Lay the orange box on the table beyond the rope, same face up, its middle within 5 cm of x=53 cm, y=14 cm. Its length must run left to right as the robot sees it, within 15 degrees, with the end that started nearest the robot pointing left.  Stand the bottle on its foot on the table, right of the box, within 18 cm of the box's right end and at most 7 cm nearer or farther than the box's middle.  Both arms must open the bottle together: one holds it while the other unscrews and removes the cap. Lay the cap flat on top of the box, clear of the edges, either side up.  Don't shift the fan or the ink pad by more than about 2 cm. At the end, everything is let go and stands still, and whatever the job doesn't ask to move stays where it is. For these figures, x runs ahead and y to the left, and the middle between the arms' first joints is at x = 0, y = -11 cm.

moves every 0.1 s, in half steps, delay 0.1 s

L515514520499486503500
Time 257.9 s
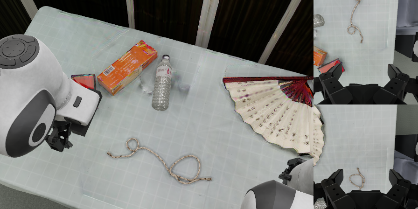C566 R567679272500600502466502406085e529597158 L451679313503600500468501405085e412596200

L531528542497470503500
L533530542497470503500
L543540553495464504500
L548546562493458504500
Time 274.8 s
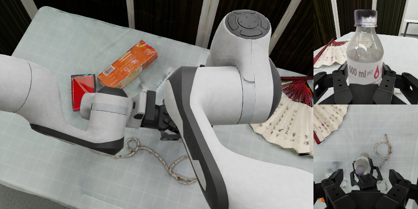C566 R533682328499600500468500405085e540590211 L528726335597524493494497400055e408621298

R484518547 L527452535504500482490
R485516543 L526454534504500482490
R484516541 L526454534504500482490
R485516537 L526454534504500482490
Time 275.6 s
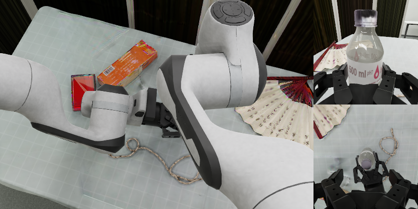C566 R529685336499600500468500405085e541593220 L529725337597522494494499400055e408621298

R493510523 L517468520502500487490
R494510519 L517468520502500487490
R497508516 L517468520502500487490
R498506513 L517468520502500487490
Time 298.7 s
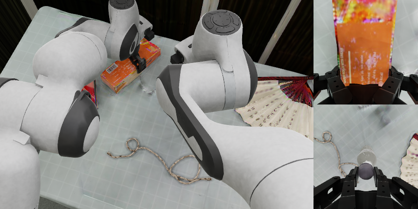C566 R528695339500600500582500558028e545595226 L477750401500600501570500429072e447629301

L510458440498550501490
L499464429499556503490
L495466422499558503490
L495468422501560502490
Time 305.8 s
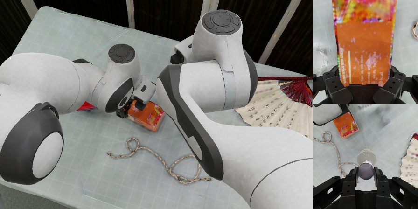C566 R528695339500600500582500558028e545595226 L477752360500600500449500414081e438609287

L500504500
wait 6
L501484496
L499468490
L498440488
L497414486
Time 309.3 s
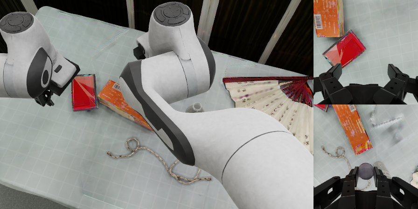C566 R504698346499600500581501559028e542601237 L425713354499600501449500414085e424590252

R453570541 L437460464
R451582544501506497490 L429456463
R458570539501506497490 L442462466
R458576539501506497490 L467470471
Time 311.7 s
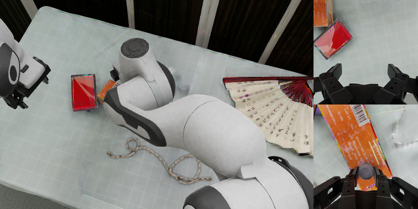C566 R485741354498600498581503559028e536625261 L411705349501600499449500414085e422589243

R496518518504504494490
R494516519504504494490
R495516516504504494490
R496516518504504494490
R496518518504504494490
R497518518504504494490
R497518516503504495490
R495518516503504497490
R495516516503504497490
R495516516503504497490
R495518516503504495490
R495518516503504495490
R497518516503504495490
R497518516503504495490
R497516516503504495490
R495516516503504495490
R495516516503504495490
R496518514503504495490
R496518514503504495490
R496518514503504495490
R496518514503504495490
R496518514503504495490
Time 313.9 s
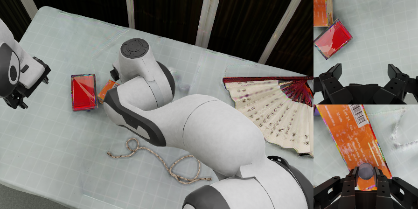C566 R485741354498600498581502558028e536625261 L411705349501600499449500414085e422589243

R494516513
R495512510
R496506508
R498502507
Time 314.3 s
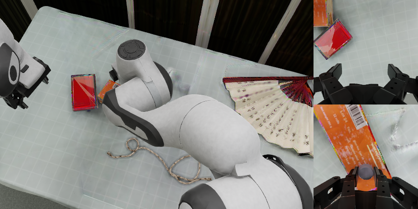C566 R484743355500600499582500557028e535627262 L411705349501600499449500414085e422589243

R500502506
R499502504
R501502504
hold
R501502502500500500537
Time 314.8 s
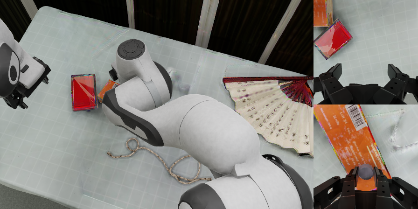C566 R484743356500600499582500557028e534627262 L411705349501600499449500414085e422589243

R501502502500500500537
R501502502500500500537
R500500500500500500529
R500498500500500500520
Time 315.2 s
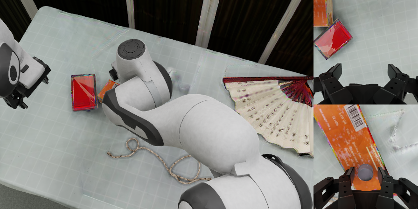C566 R484743356500600500582500557048e534628262 L411705349501600499449500414085e422589243

R501498497500500500512
hold
hold
hold
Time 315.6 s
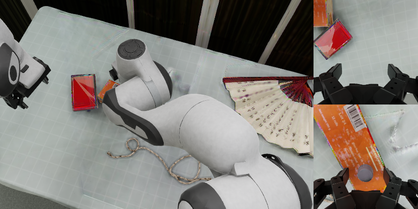C566 R484743356500600500582500557065e534628262 L411705349501600499449500414085e422589243

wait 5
R503482495
R504466492
R505446490
R506430485
R506414481
R504402475
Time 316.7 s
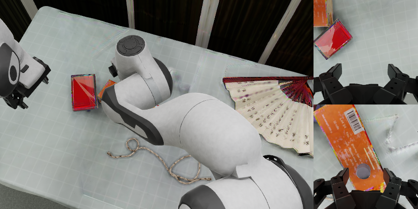C566 R484738358501600502582498557065e534625261 L411705349501600499449500414085e422589243

R502392474
R501388472493500504500
R501418472493500504500
R500450475493498504500
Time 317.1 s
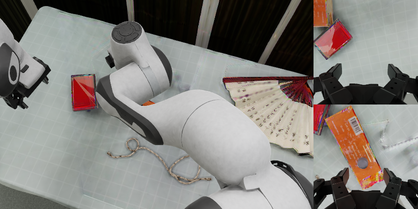C566 R485723358502600503582496556065e535620257 L411705349501600499449500414085e422589243

R500480475494498506500
R498496475492498507500
R498502475492498507500
R497498478492498507500
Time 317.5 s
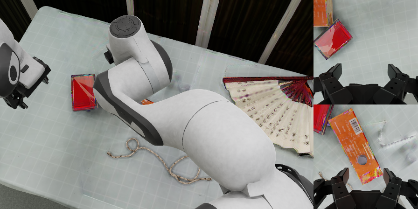C566 R485719358503600503583496556065e535617255 L411705349501600499449500414085e422589243

R495496478492498507500
R496496480492498507500
R496496480492498507500
R496496480494498506500
R496496480494498506500
R496496480494498506500
R496496480494498506500
R496496480494498506500
R496494482494496506500
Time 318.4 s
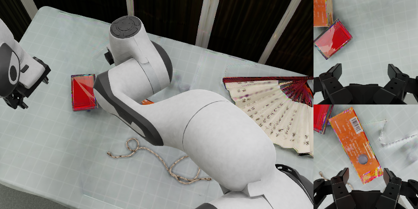C566 R485720357502600502583497556065e535617255 L411705349501600499449500414085e422589243

R499494485495496504500
R503494491
R502494493
R500496494
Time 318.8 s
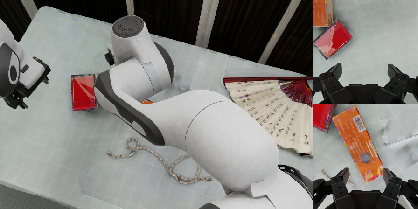C566 R485720355501600500583499556065e536617254 L411705349501600499449500414085e422589243

R501496496
R501496496
R503496495
R503496495
R503496495
R503496495
R501496496
R501496496
R501496497
hold
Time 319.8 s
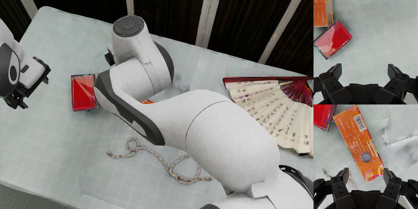C566 R485719355500600500582500557065e536616254 L411705349501600499449500414085e422589243

hold
hold
hold
hold
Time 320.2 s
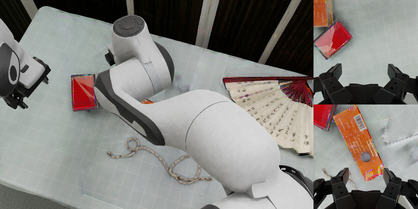C566 R485719355500600500582500557064e536616254 L411705349501600499449500414085e422589243

hold
hold
hold
hold
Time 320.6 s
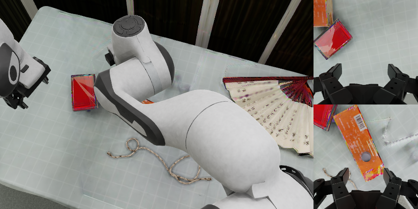C566 R485719355500600500582500557064e536616254 L411705349501600499449500414085e422589243

done
